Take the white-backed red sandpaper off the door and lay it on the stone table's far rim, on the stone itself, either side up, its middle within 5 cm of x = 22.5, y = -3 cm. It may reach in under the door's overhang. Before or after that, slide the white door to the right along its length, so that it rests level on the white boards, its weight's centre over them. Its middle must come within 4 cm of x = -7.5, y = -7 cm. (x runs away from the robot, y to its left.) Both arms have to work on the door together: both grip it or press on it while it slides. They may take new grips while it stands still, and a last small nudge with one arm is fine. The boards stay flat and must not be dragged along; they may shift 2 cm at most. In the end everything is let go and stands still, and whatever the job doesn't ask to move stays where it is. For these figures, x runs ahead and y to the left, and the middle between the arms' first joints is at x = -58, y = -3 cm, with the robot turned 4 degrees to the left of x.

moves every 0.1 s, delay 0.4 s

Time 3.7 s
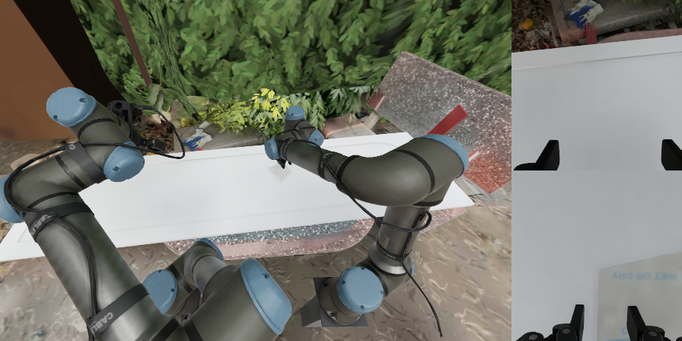C549 R538698426500600500417500444042 L408622375498586551600501502087

R500500500500500500460
R500500500500500500475
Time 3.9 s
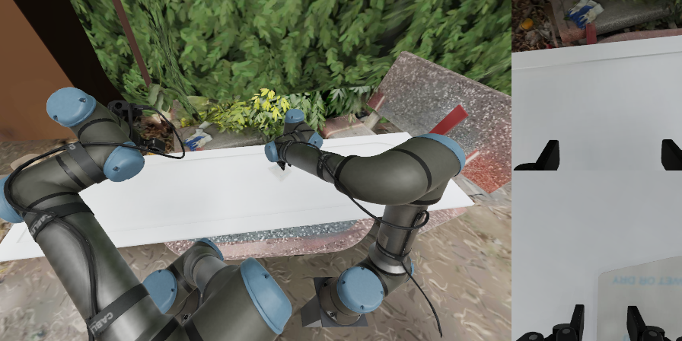C549 R538700426500600499417500444042 L408622375498586551600501502087

R499501499500500500490
R499501500500500500492
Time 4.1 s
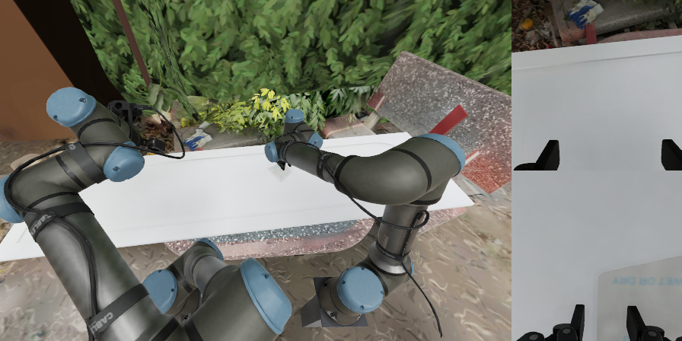C549 R538701426500600499417500444033 L408622375498586551600501502087

R499500500500500500492
R500500500500500500492
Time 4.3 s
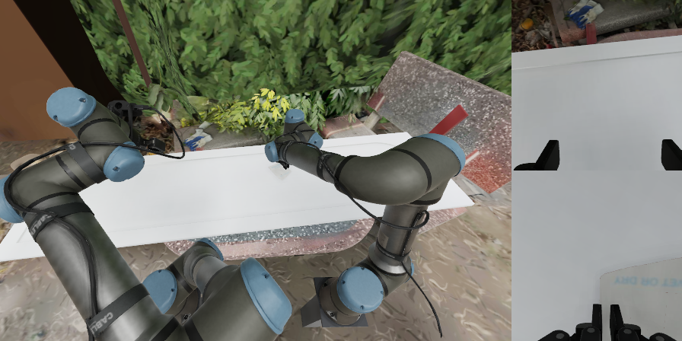C549 R538700426500600500417500444010 L408622375498586551600501502087

hold
hold
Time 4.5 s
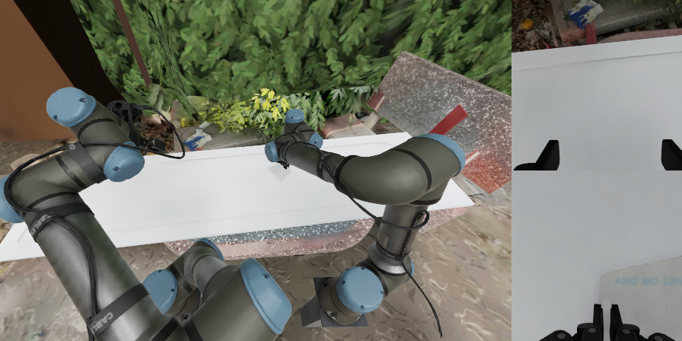C549 R538701426500600500417500444009 L408622375498586551600501502087

hold
hold
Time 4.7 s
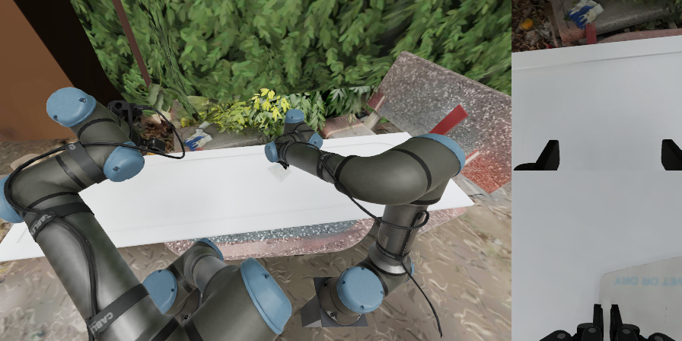C549 R538701426500600500417500444009 L408622375498586551600501502087

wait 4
R500494500
R499488501
R498470503
R497457506
R495444509
R494442512
